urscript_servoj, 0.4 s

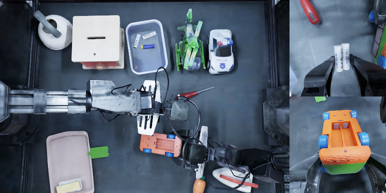R joints 28 12 53 52 -40 -23, -92 -71 46, 13 82 -55, 99 -15 0, 60. L joints 4 24 5 -3 46 11, 18 -18 62, -4 -25 -97, -99 12 1, 26. Camera -11 -10 749, 11 4 -99, 1 -100 -4
servoj([0.4925, 0.2108, 0.9229, 0.9102, -0.6937, -0.3948]) # right
rq_move(19) # right
servoj([0.0755, 0.4169, 0.0849, -0.0469, 0.8084, 0.1891]) # left
rq_move(151) # left

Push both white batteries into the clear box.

rq_move(180) # right
servoj([0.2551, 0.3400, 0.0414, -0.0405, 0.9091, 0.1872]) # left
rq_move(255) # left
